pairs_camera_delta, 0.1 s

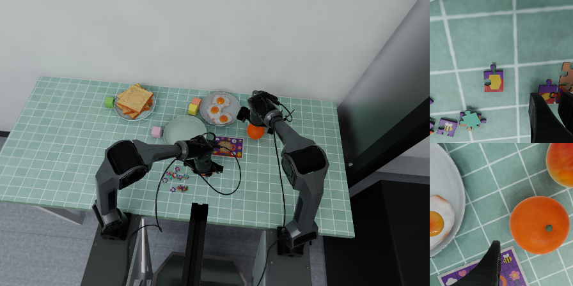R 165 -72 1032, 10 25 96, 88 43 -21, 99. L -42 117 1022, -2 47 88, 98 17 -7, 18. Camera 979, 2 -46 -89

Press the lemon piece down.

R: grip=+1 | L: position x=+1 y=-4 z=-5 rotation rx=+0.1 ry=-0.1 rz=-0.4 grip=+1
